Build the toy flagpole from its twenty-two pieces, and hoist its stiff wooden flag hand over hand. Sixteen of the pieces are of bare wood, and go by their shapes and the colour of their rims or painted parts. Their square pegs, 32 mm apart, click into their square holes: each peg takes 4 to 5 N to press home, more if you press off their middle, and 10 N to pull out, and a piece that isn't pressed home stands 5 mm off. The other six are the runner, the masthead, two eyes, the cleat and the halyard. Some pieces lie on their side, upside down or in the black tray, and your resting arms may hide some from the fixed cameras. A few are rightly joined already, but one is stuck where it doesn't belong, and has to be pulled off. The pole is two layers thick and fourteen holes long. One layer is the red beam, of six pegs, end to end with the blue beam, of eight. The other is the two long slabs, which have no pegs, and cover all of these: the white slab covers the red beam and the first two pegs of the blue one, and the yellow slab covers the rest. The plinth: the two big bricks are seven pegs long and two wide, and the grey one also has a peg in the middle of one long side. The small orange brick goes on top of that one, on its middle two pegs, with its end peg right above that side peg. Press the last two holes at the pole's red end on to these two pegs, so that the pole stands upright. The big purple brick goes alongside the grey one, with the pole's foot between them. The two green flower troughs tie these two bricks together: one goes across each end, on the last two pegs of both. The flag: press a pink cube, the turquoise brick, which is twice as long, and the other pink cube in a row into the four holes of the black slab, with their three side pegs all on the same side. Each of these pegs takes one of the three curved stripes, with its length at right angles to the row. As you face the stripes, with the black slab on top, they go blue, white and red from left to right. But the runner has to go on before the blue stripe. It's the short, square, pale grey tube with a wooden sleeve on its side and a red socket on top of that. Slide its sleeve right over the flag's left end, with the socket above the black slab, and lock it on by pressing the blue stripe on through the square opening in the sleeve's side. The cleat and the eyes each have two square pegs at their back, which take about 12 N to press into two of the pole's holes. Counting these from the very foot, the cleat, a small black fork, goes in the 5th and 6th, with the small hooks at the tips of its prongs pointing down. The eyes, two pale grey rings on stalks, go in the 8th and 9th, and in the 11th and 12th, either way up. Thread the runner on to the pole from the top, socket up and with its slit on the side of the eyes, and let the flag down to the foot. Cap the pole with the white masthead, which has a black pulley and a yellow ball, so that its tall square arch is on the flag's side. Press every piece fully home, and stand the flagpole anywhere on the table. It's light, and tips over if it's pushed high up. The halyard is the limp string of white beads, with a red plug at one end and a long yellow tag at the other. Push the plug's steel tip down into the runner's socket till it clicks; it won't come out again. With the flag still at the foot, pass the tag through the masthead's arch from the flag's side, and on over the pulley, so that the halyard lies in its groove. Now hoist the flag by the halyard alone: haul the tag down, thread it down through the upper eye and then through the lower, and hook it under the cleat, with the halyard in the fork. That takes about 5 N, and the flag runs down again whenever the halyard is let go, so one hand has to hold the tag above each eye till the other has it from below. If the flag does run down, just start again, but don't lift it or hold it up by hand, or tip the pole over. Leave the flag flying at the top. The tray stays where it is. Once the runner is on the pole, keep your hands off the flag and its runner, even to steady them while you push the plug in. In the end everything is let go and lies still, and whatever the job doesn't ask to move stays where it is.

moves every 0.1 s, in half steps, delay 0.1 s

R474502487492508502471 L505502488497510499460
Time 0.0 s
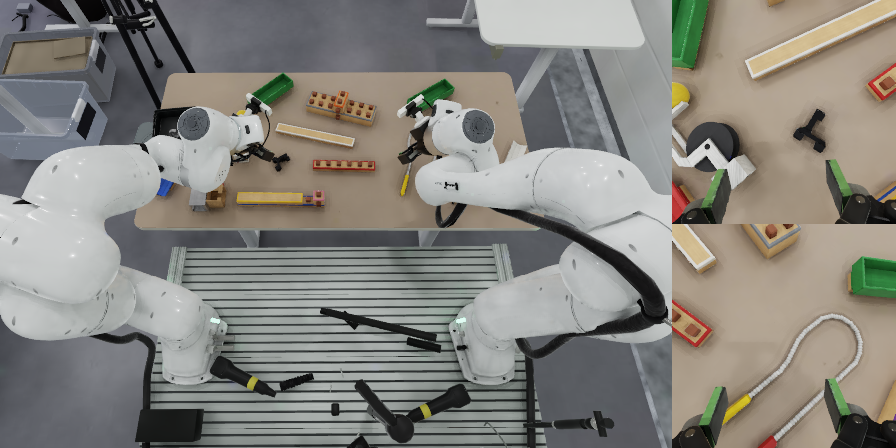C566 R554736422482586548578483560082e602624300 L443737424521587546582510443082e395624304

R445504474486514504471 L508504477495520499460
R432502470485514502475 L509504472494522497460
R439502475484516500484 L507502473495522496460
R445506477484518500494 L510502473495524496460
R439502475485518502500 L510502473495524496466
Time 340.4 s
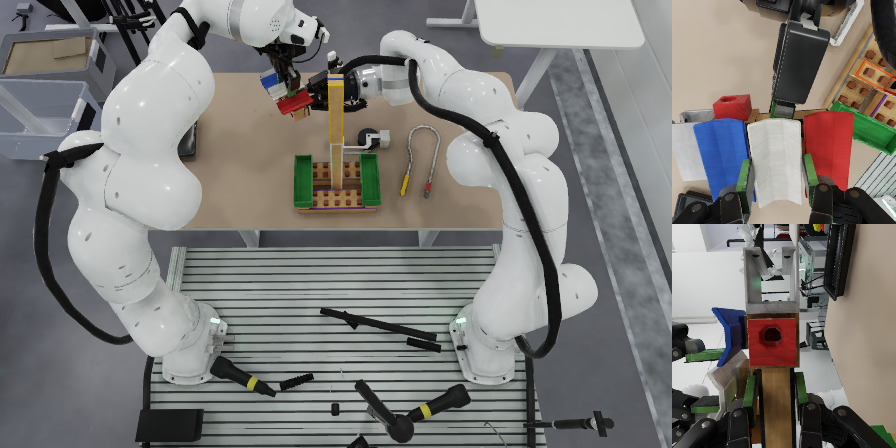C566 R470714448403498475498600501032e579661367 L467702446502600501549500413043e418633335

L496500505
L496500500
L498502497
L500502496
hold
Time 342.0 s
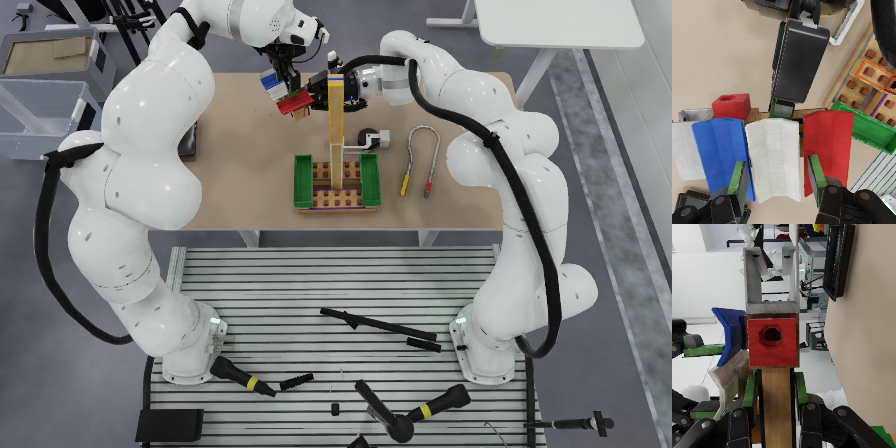C566 R470714448403498475498600501032e579661367 L467702446502600501549500413054e418633335

hold
L498488501
L498476501
L498480501
L500494500
L501504502
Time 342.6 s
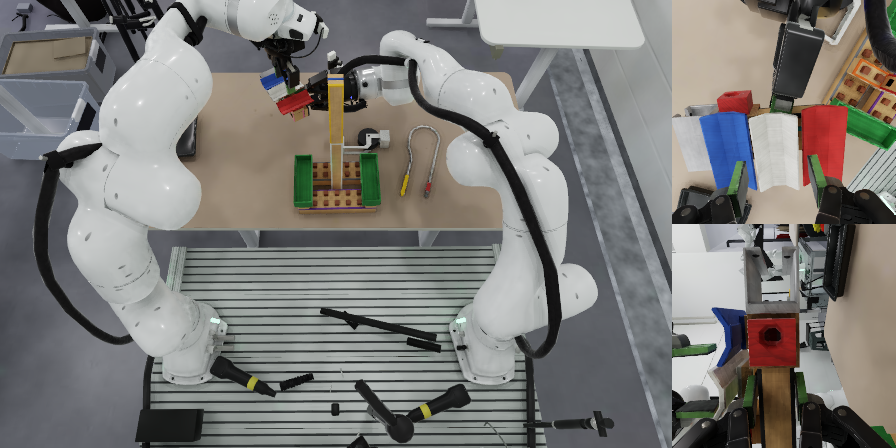C566 R470714448403498475498600501032e579661367 L466699446502600501549500413054e417633335

L502502503
L502502503502500499476
L502502503500500500476
L501502502500500500478
L501500502500500500487
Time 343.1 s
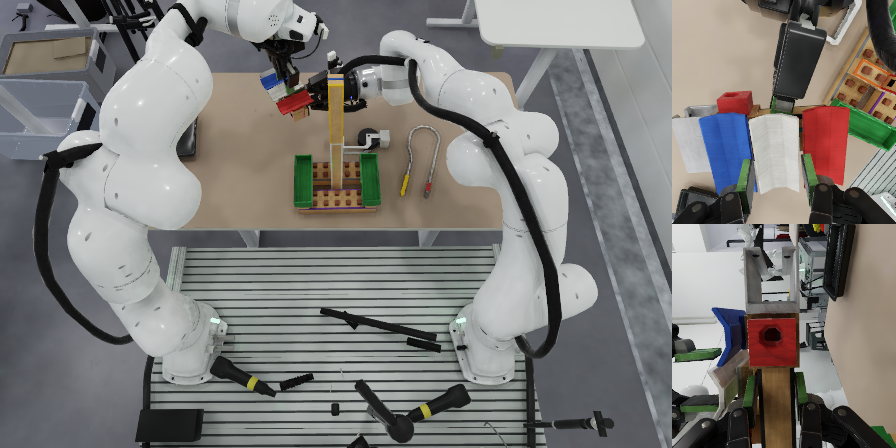C566 R470714448403498475498600501032e579661367 L466699446502600501549500413039e417633335

hold
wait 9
L500506500
L500514500
R500496500 L500516500
R500492500 L502512499
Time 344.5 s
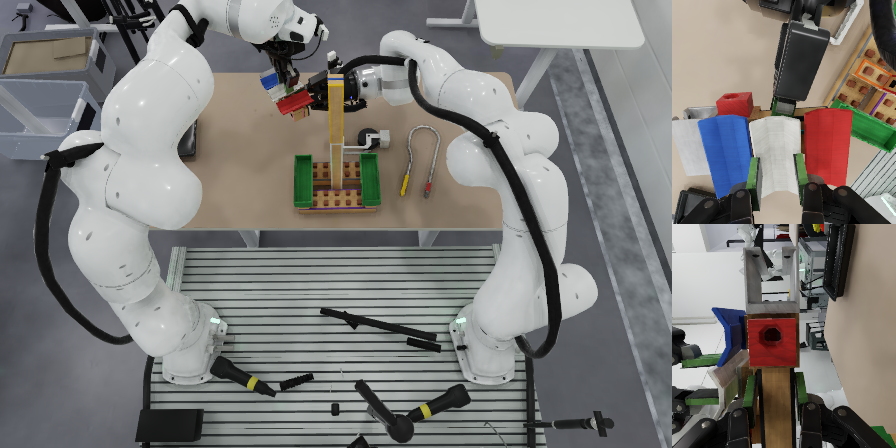C566 R470714448403499475498600501032e579660367 L466701446502600501549500413029e418633336

R500486500 L501510497
R500482500 L501514497
R500484500 L500514496
R500484500 L500512496
R500486500 L500508496
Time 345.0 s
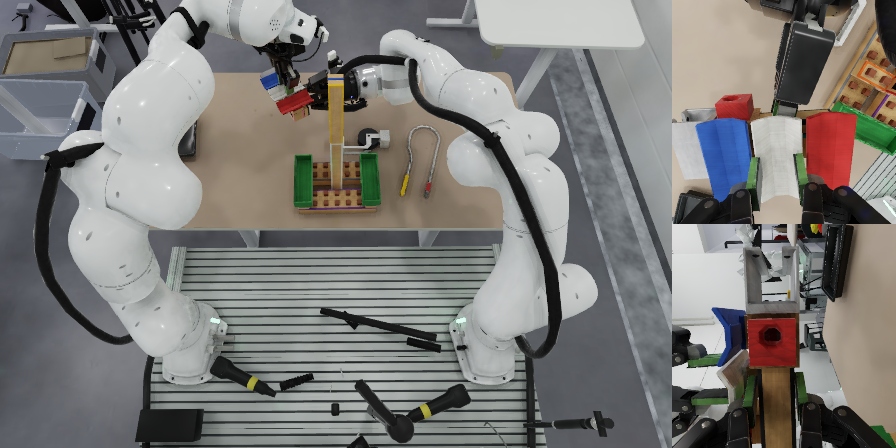C566 R470713448403499475499600501032e579660367 L466702447502600501549500413029e418633336

R500486500 L500508496
R500494500 L500502496
R500502500 L500500496
L500490496498500501530
R501506502 L498482497498500501530
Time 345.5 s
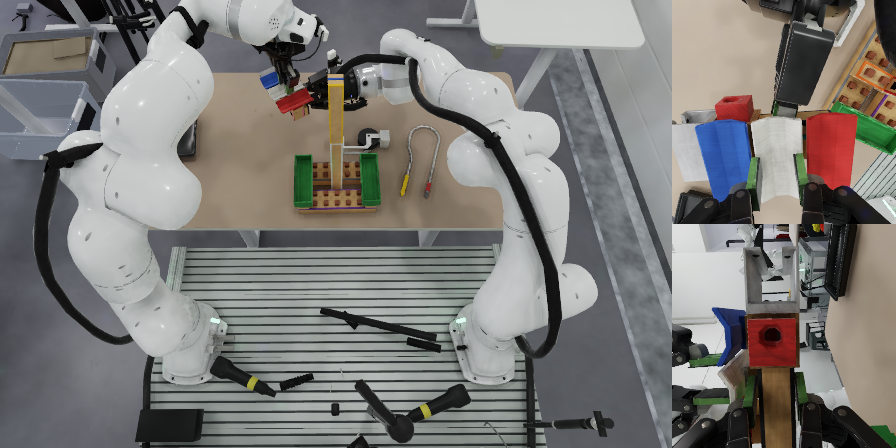C566 R470712447403498475498600501032e580660366 L467701447502600501549500413030e417633335

R501508502 L499478498498500501529
R501512502 L500482500500500500520
R500512500 L500486500500500500512
R500508500 L501488497
R500508500 L501484497
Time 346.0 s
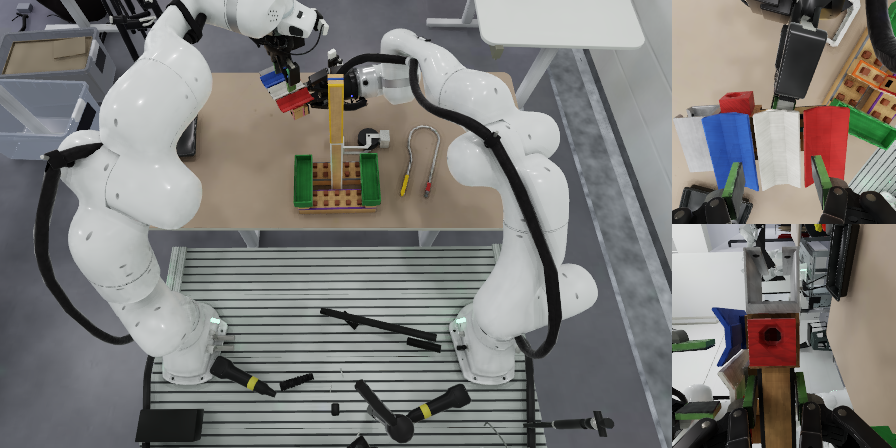C566 R470712448403498475497600501032e580660367 L467696447502600501549500413060e418633336

R500508500 L499486498
R499510498 L499492498
R499510498
R499508498
R500506500
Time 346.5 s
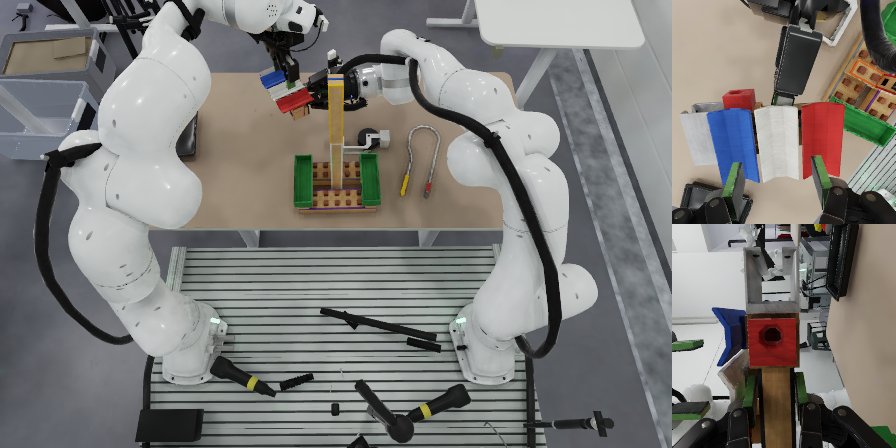C566 R470712448403498475498600501032e580660367 L466694446502600501549500413060e418633336

R500506500
R500504500
hold
hold
hold
L500512500500500500470
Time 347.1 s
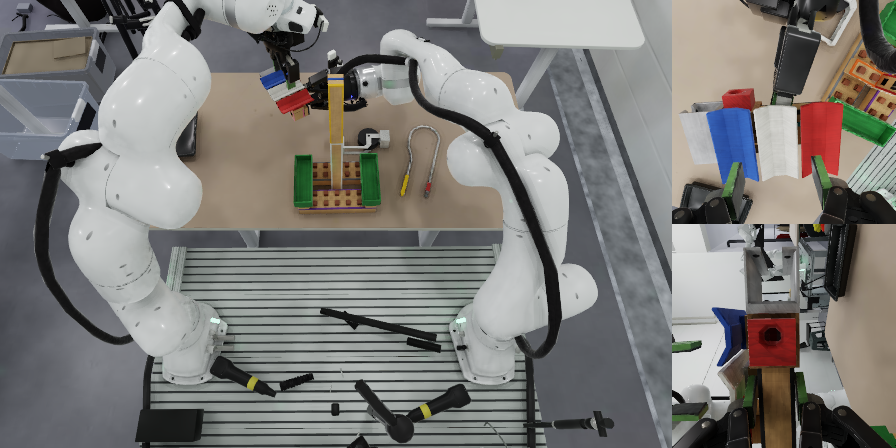C566 R470713448403498475498600501032e580660367 L467694446502600501549500413060e418634336

L500522500500500500470
L501530502500500500472
L501530502500500500481
R500496500 L501520502500500500490
R500494500 L501512502
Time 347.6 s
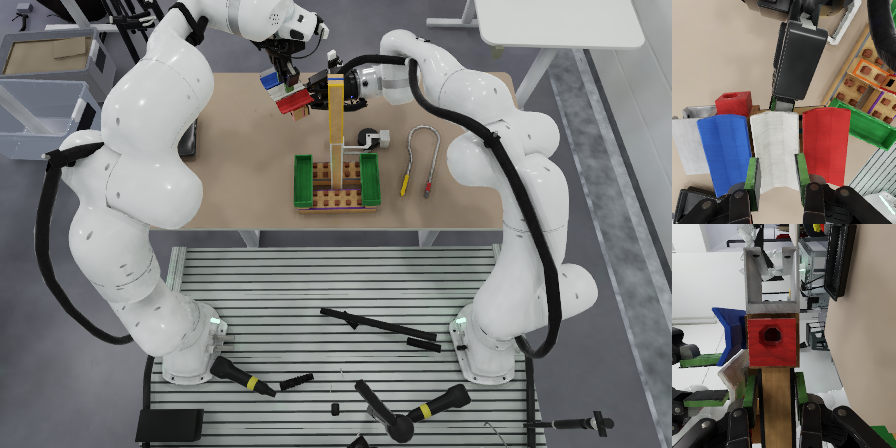C566 R470713448403498475498600501032e580660367 L467700446501600500549499413031e418634336

R500492500 L501506502
R500490500 L500508500
R502490499 L500510500
R502486499 L500512500
R501484497 L500510500
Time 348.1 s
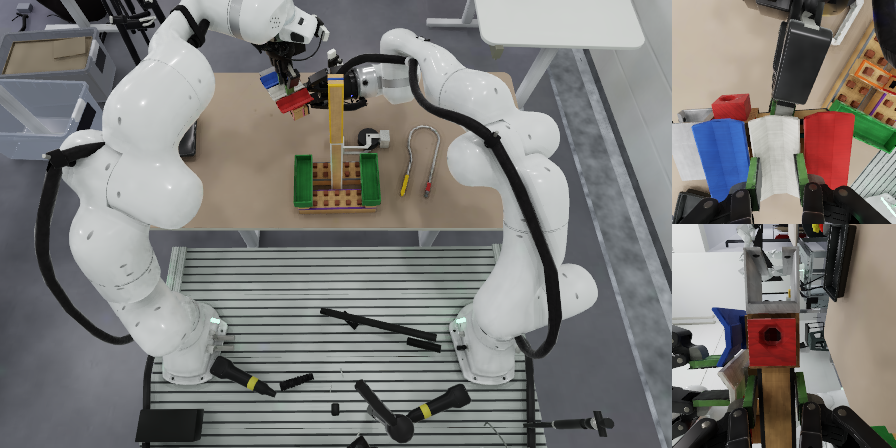C566 R470712448403499475499600501032e580660367 L467701446502600500549499413030e418634336

R499484498 L500510500
R499484498 L500510500
R499484498 L500510500
R499492498 L500502500
R499498498 L500494500
L500484500501500502530
L500478500501500502530
R501506502 L500478500500500500528
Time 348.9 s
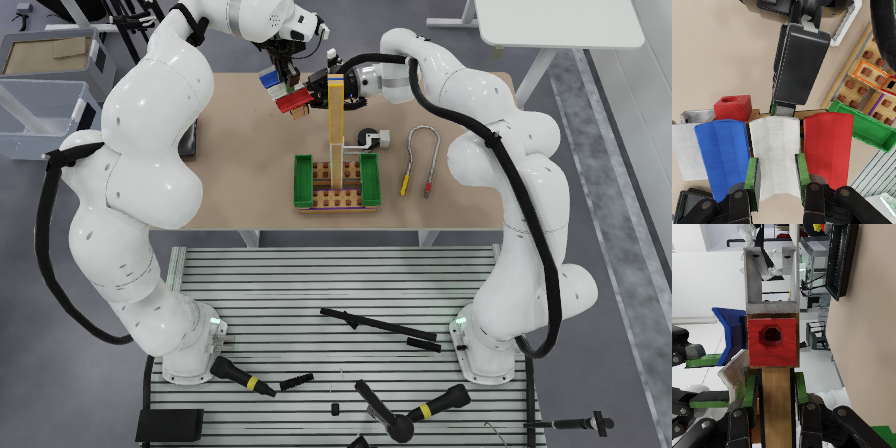C566 R470712448403498475498600501032e580660367 L467699446502600501549500413036e418634336

R501506502 L498482501500500500520
L498486501500500500511
L500488500
L500488500
L498488501
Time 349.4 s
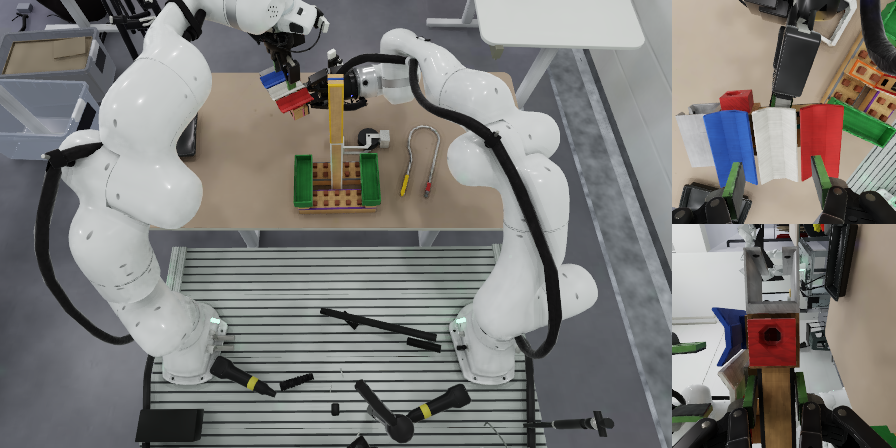C566 R470712448403498475498600501032e580660367 L467695446502600501549500413060e418634336

L498492501
hold
hold
hold
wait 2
L501508502500500500470
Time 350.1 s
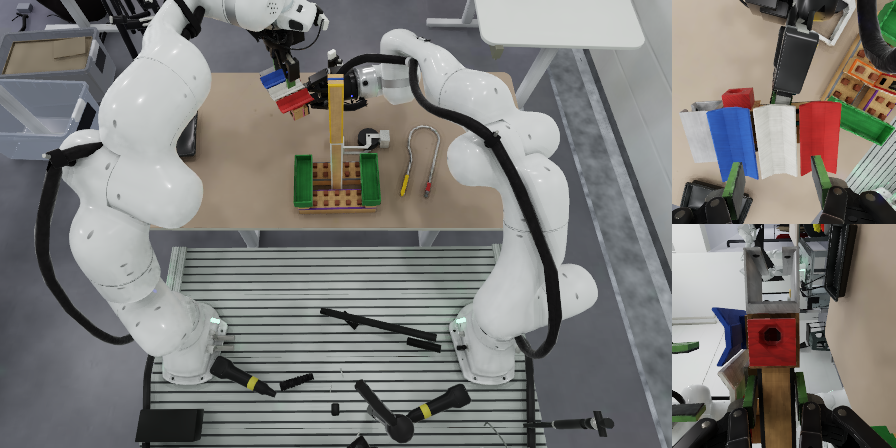C566 R470712448403498475498600501032e580660367 L467693446502600501549500413060e418634336

L501518502500500500470
L501524502500500500472
L500524500500500500481
L500520500502500499490
L500520500
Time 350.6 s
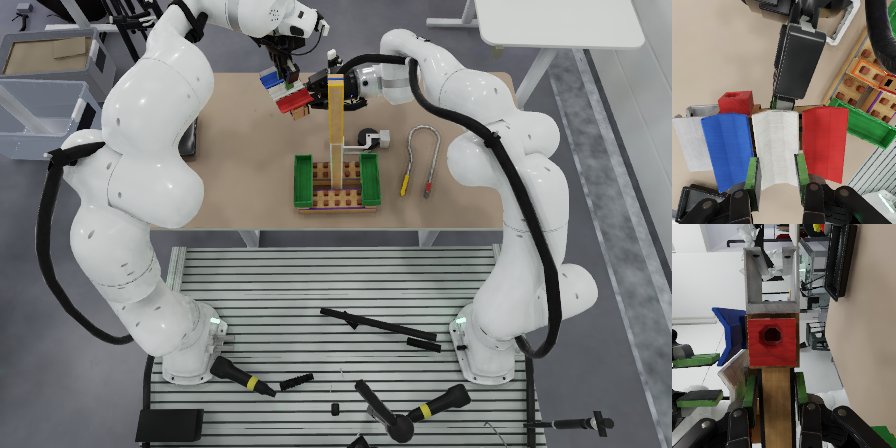C566 R470712448403498475498600501032e580660367 L467698447501600500549500413030e418634336

R500494500 L501516497
R500490500 L501510497
R499488498 L501508497
R499488498 L499510498
R499486498 L499514498
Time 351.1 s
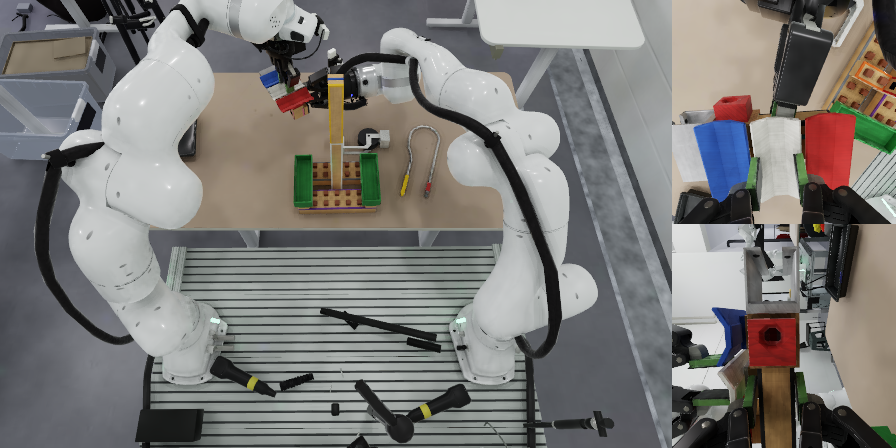C566 R470712448403499475498600501032e580660367 L467701447502600501549500413030e418634336

R499480498 L499516498
R499478498 L499516498
R499478498 L499514498
R499478498 L499514498
R499478498 L499514498
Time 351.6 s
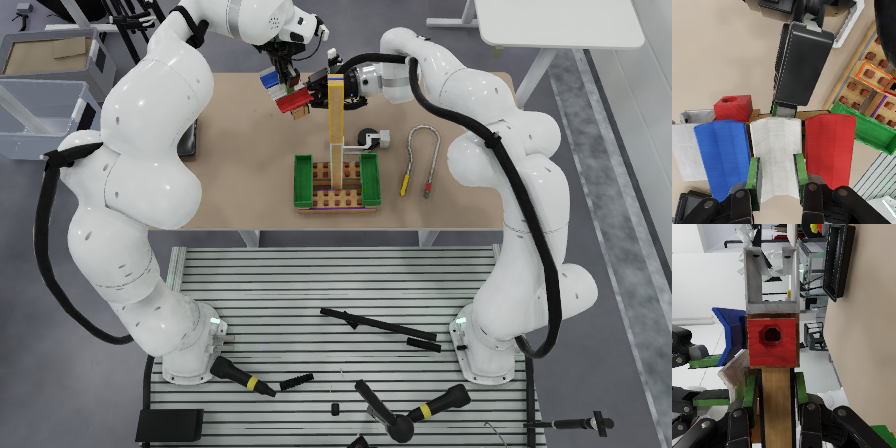C566 R470712448403500475499600501032e580660366 L467701447502600501549500413030e417633336

R499484498 L499510498
R499490498 L499506498
R499498498 L499506498
R499504498 L499502498
R500506500 L500492500499500503530
R500508500 L500484500499500503530
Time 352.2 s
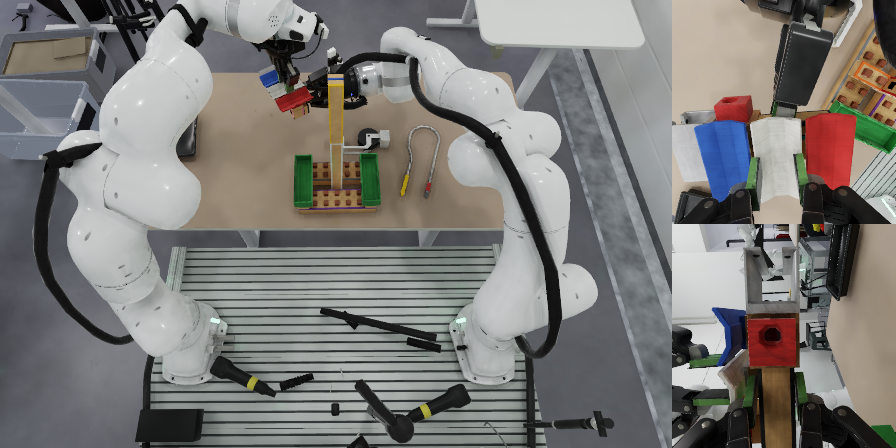C566 R470711447403498475498600501032e580659366 L467699447502600501549500413031e417633336

R501510502 L500482500498500501528
R501516502 L499484498500500500520
R501516502 L498486501500500500512
R501516502 L499486498
R501512502 L499484498
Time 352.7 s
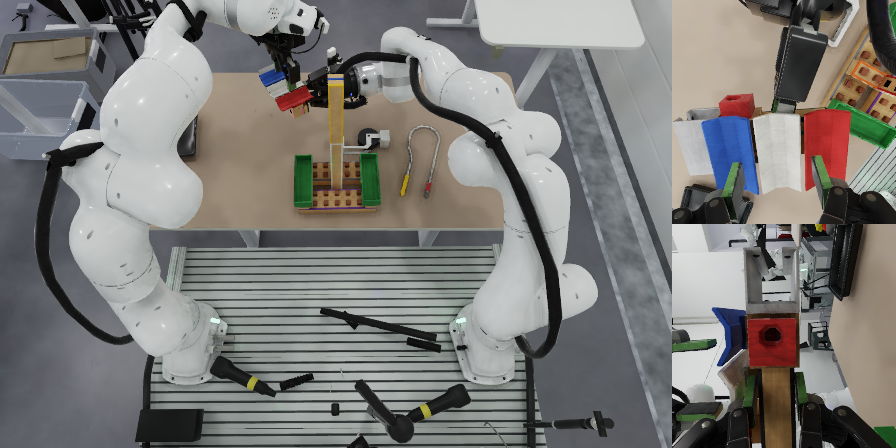C566 R470710448403498475497600501032e580659366 L467695447502600501549500413061e418634336

R500508500 L500486500
L500492500
hold
R501504502
R501504502
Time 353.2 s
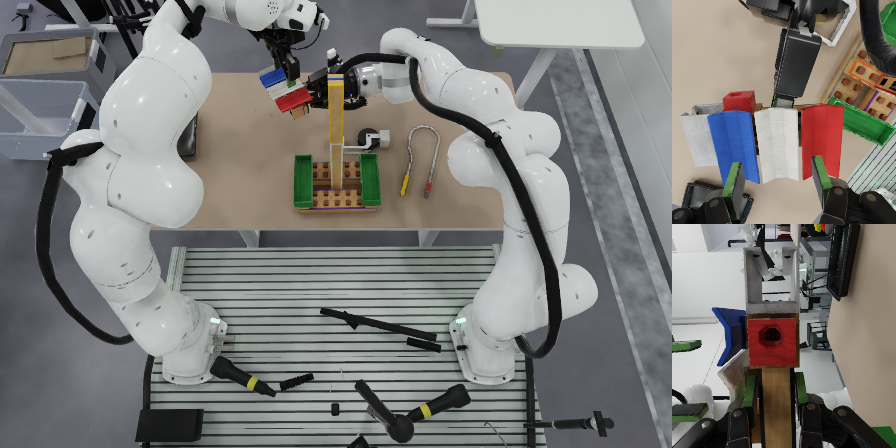C566 R470711448403498475498600501032e580660366 L467693447502600501549500413061e417634336

hold
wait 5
L495488487502490487460
L489474474504480475460
L479468464504476467461
L481472463503478468470
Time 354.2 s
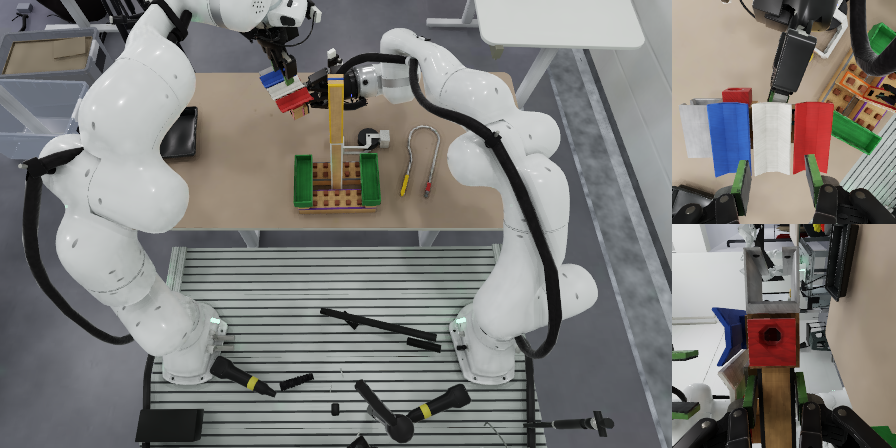C566 R470712448403498475498600501032e580660367 L465689444513599503557495418045e412630331

L488480468501478469480
L489478469501478469488
L485472467500478468500
L484472465498478469500
L487476466495478468500
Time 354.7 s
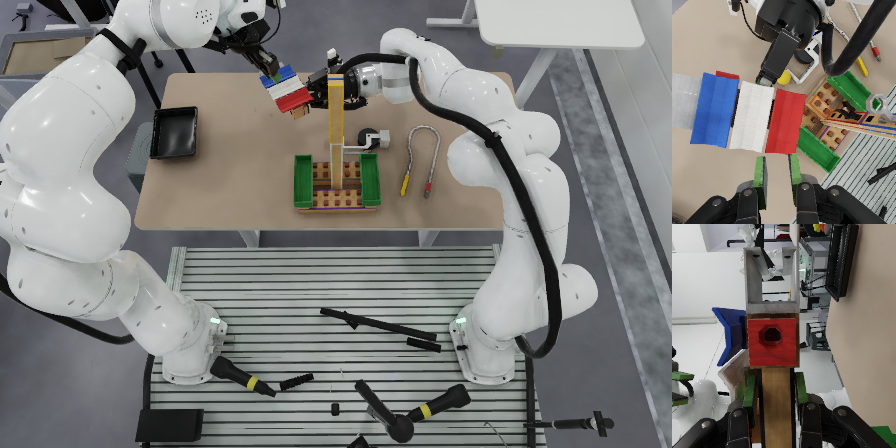C566 R470712448403498475498600501032e580660367 L461681435540591508569476432020e395625316

L488476468495480468500
L486474469495480468500
L485474467493480467500
R504472491500500493490 L488478472493486472500
R507444484503500485490 L490484478494488478500
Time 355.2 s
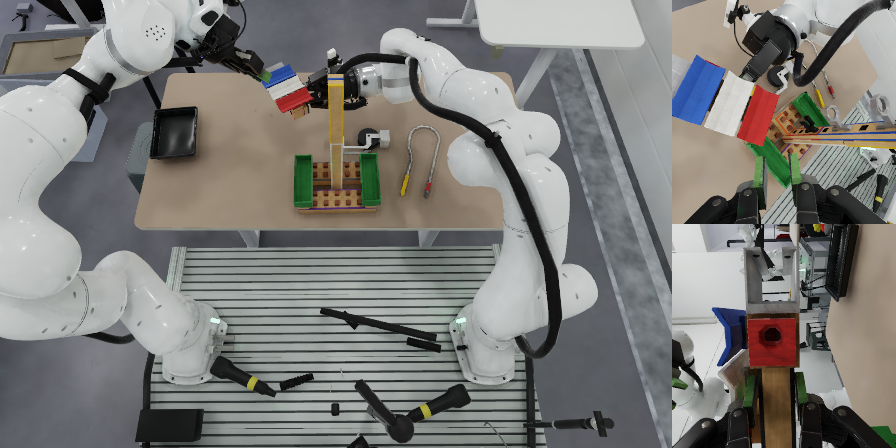C566 R470711448403499475499600501032e580659366 L457673427563577513570452447020e382625304

R510422478505502481490 L493484481495488480500
R504454484502502487490 L496492486496492486500
R505470485501502490490 L493492483495494487500
R508464486502502487490 L494486485493492483500
R511428482503504482490 L491480477493490476500
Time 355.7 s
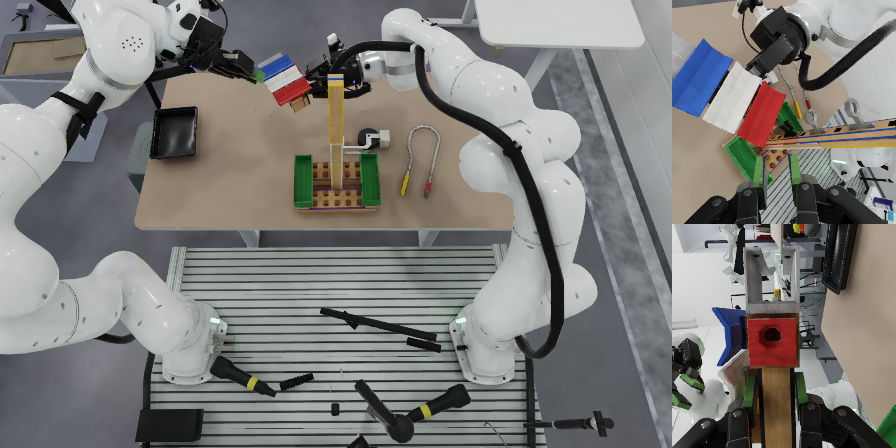C566 R471698444404511476511599503032e582649357 L455669423573567515565439456020e375627297

R504446484502502487490 L490492483496494486500
R504466486502502487490 L494494485495494487500e490506478
R509466488503502485490 L496486486493492483500
R511430482506504483490 L490482478491492477500
R504442484503502489490 L492492482495496487500
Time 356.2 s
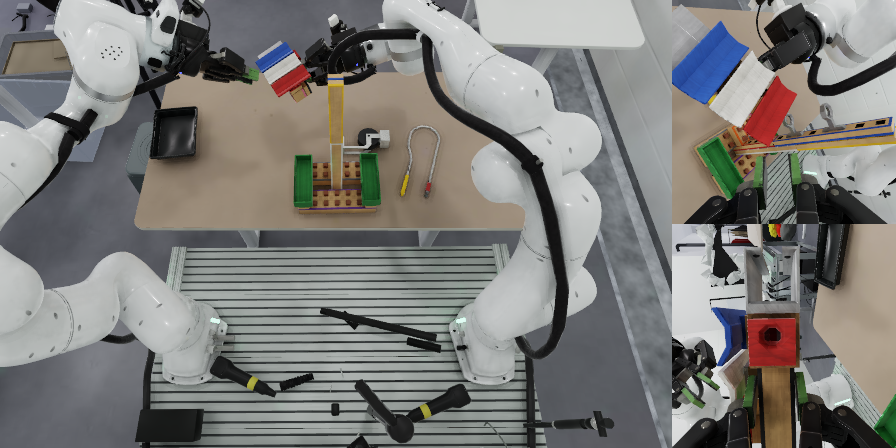C566 R473683440406525478524597506032e583641348 L453664419582555517557426464020e371629292

R505466488500502488490 L492492486495494487500
R509466492501502486490 L496486486492492482500
R512426484504504484490 L490482476490492476500
R505444485503504489490 L490492483495496487500
R505466488503502489490 L493492488495496487500
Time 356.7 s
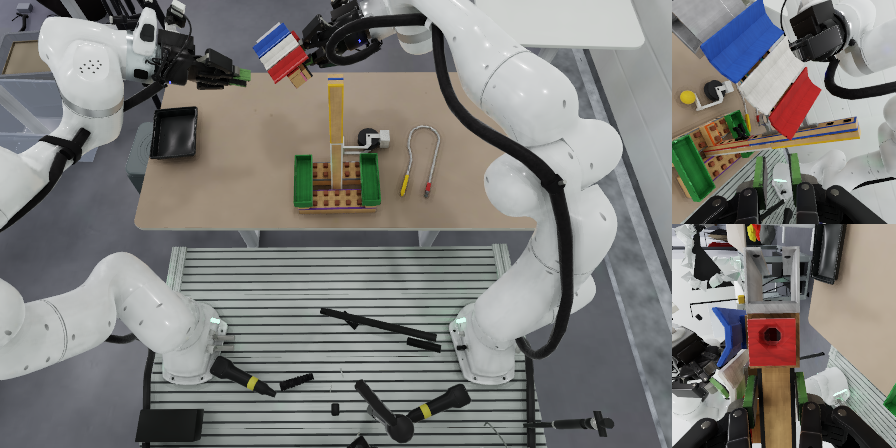C566 R475667436409537481536593509032e585635340 L451660414589542519546416472020e365632285

R507464492504502486490 L495486487490496483500
R509428483504504484490 L490482478489494477500
R507444484503504489490 L492490482495496487500
R507464489500502488490 L495492484495496487500
R508460493501502486490 L495488484490496483500
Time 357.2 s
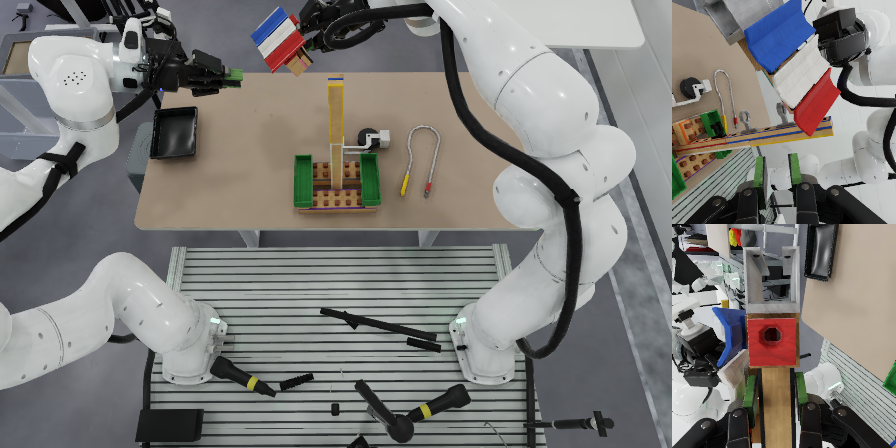C566 R476656432413548484547588510032e587632335 L449656410593530520534408480020e360635281

R509426483506504483490 L490484478489496477500
R505448485503504489490 L491492484494498485500
R506464487503502489490 L494492485494498485500
R508460491503502485490 L495486484489498481500e494510482
R511426482505504481490 L489482477489498477500e488518475
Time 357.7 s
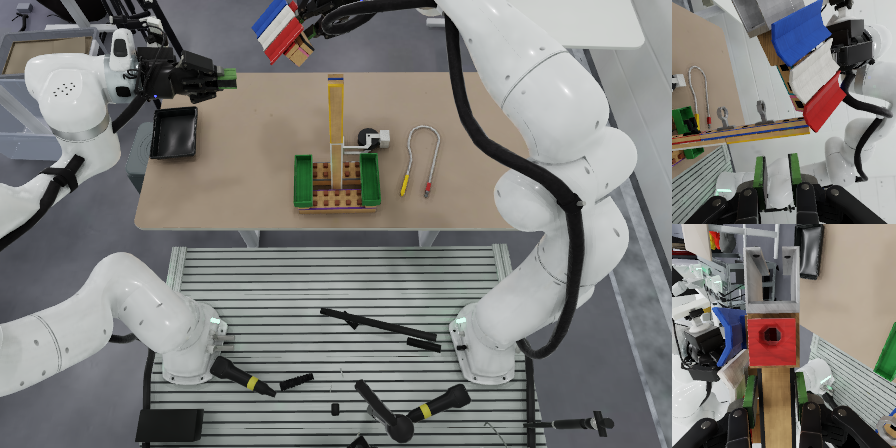C566 R478644429420558488557581512032e586632333 L447652406597517520519403488020e357639277

R507448484503502489490 L490492483493500488500
R509470483504504486490 L493490483491500484500
R514470476506506478490 L493484481487500478500
R511446463508506477490 L490484476489500477500
R518452451507508475490 L494494485496500489500
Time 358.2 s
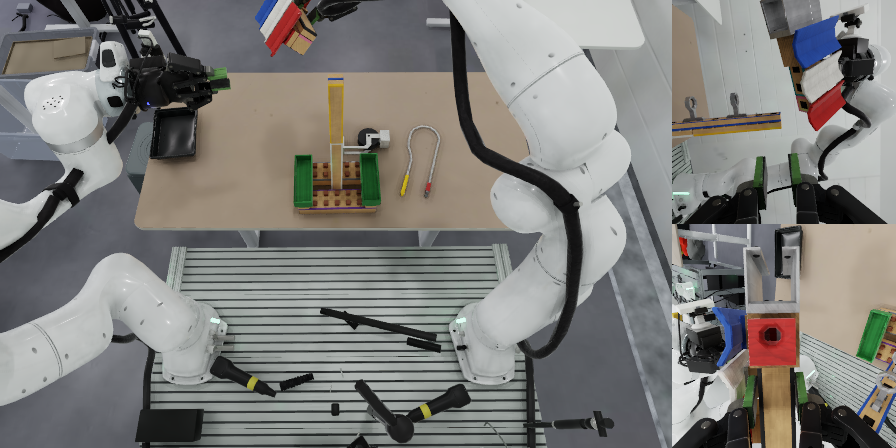C566 R481631423430571494570570513032e585632333 L445648402598501520501400497020e354642273

R524482454508508470490
R512488465507506480490 L502504503
R512488456507506480490 L503504501
R526504453507508473490 L503504501
R516500456509506479490
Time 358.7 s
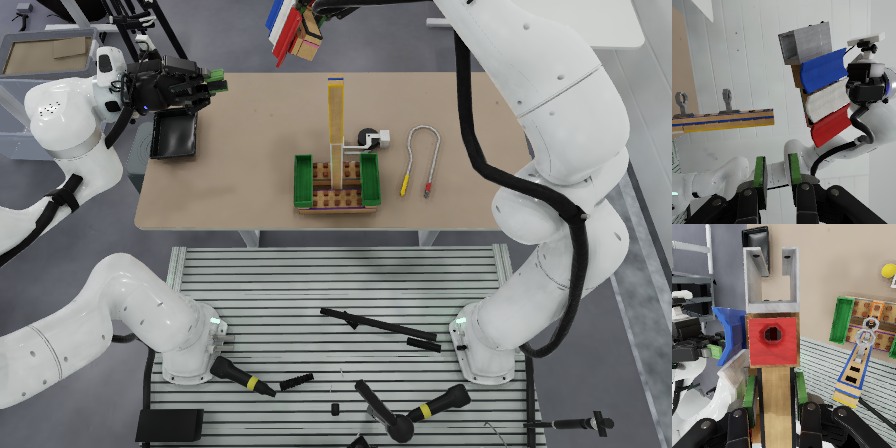C566 R486626411448585502585552513032e584631329 L444647400598498520498400498020e352644271

R513494451509506483490
R527512454508508474490
R516510456508506477490
R510498450510506481490
R527506454511508475490
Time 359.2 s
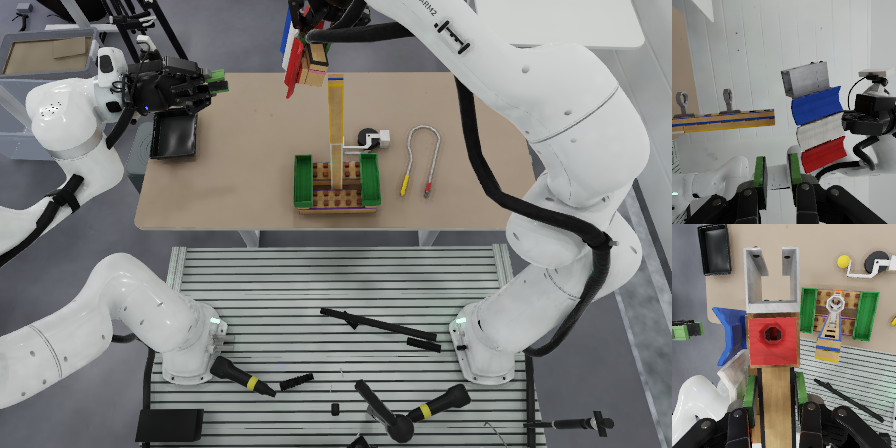C566 R490627398466593511594533511032e584628321 L444648401598498520498400498020e352644271

R520506458509506479490
R512500454509506483490
R520506467508506482490
R518506459509506479490
R508500470506504487490
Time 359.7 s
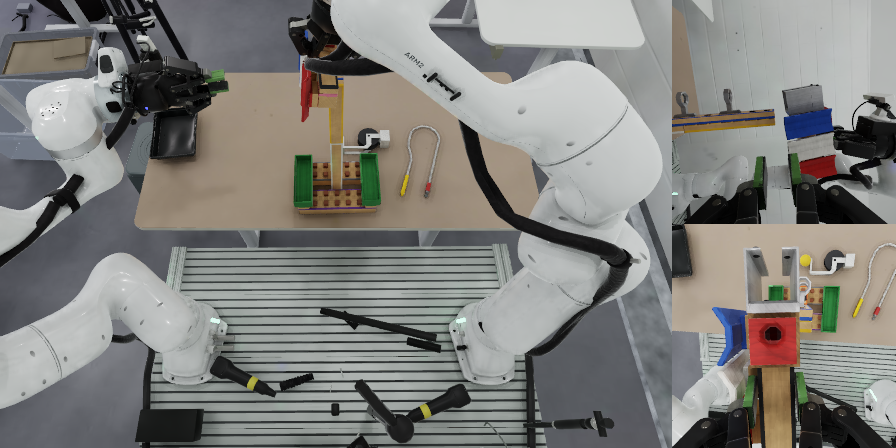C566 R494628386485597520599513508032e585627316 L444648401598498520498400498020e352644271

R512504484505504493490
R512510489505504493490
R511512482504502491490
R504508484503502494490
R507506492504502495490
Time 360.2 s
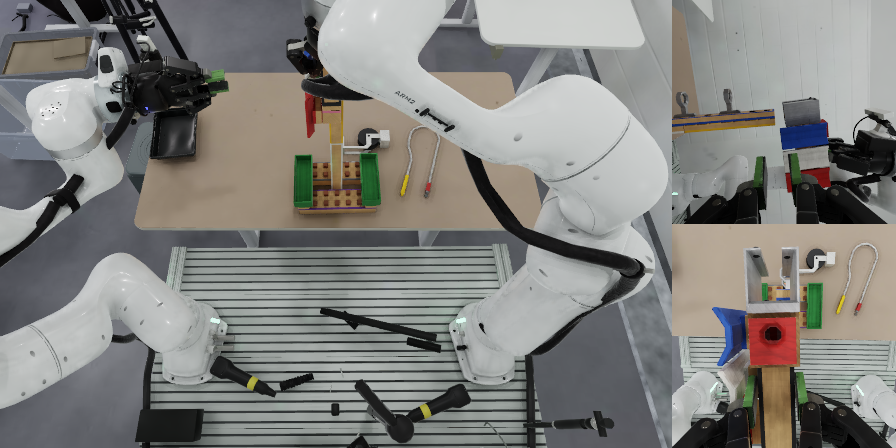C566 R496630381494597524600505505032e585627313 L444648401598498520498400498020e352644271

R508506491504502495490
R506506487503502494490
R506506490503502494490
R502504496
hold
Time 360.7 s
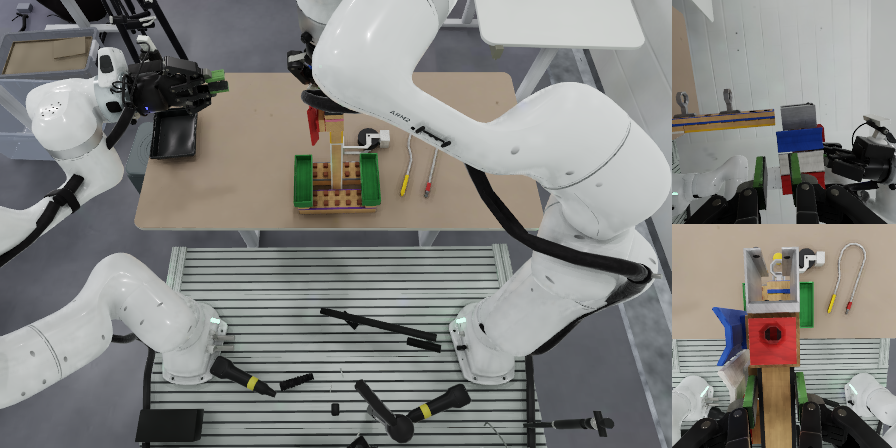C566 R497632378499597526600500504032e586626311 L444648401598498520498400498020e352644271

hold
R504498502
R504498502
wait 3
R502506499501498502490
R502512499502498503490
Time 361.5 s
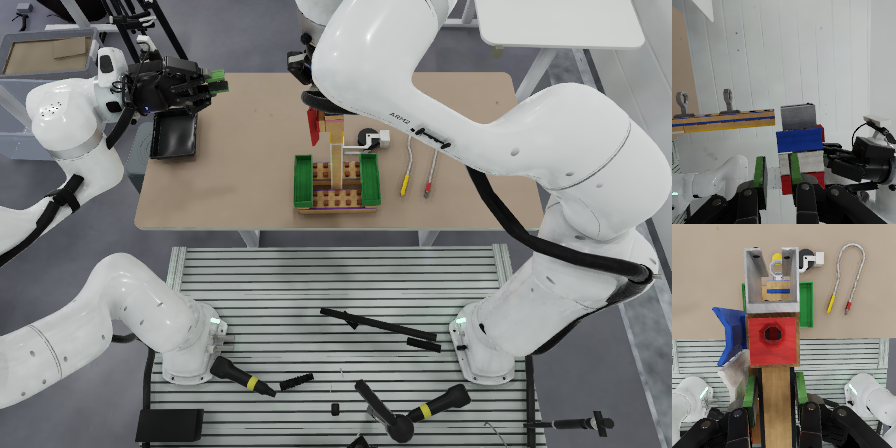C566 R498632378499596526600500504032e587626311 L444648401598498520498400498020e352644271

R501516497502498503490
R501516497502500503490
R499514498
R499512498
R499512498
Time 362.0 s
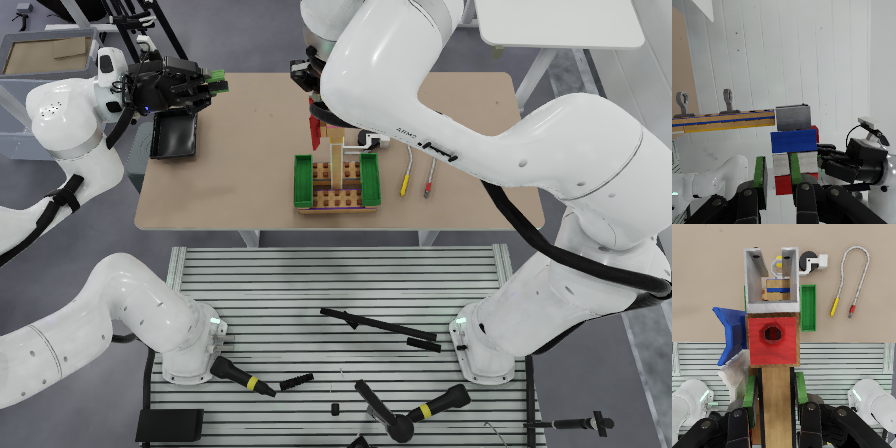C566 R498635378497596528600501505032e591625307 L444648401598498520498400498020e352644271

R498514501
R500510500
R500514500
R500520500
R500500500500500500490
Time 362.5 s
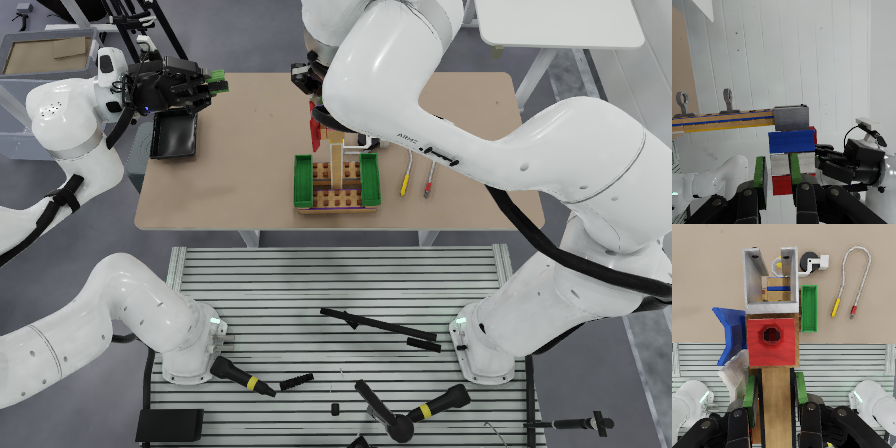C566 R498637378497596529600502505032e592625306 L444648401598498520498400498020e352644271

R500500500
hold
hold
R498490501
R498478501
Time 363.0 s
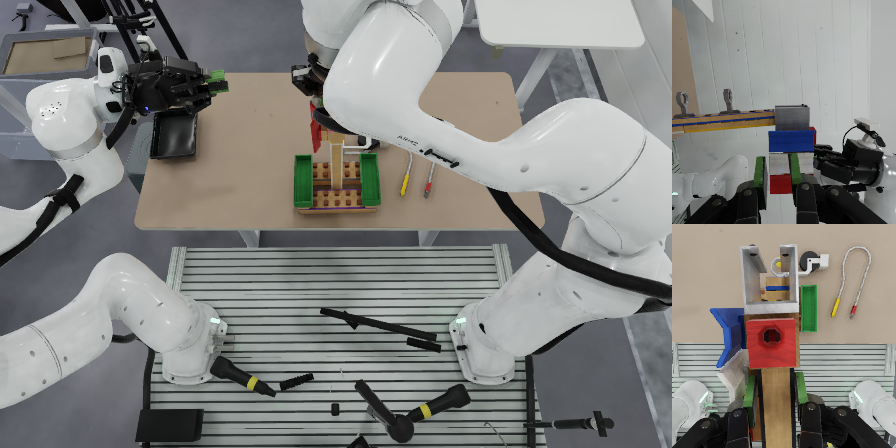C566 R498637378497596529600502505032e593625306 L444648401598498520498400498020e352644271

R500472500
R500474500
R500486500
R500496500
hold
